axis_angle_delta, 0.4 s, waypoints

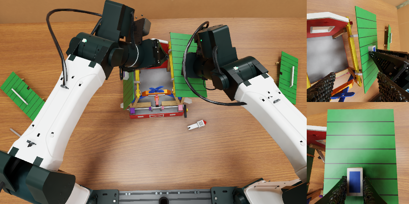R 403 -83 225, 58 26 -77, 7 -96 -27, 20. L 389 21 276, 33 -60 -73, -17 -80 58, 59. Camera 67 33 789, 35 0 -94, -2 -100 0

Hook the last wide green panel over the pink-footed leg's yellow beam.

right position: 0.3 0.1 -0.4; rotation: -0.37 0.74 0.56 0.6; gripper: 0.7
left position: 0.0 0.0 0.0; gripper: 6.0
